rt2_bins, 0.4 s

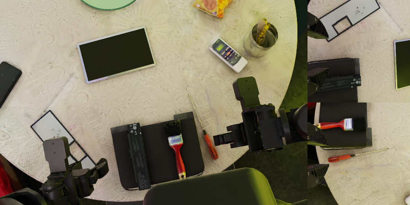R 167 -164 169, 2 20 -98, -9 -98 -20, 35. L 199 207 171, 28 -23 -93, -14 -97 20, 58. Camera 162 41 1223, 15 -4 -99, -27 -96 0

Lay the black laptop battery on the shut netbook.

1 128 128 128 128 128 128 168 128 128 128 128 128 128 114
